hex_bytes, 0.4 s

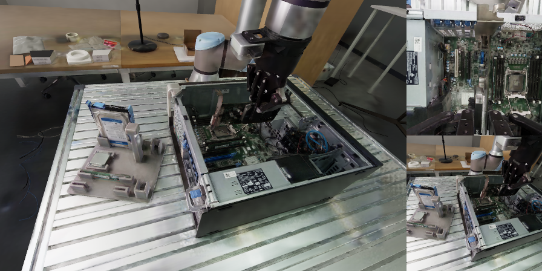R 148 251 333, 1 100 7, -28 -6 96, 16. Camera 493, 8 72 69, 99 -11 0

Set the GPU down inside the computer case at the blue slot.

8197C8E3F800800800FF7
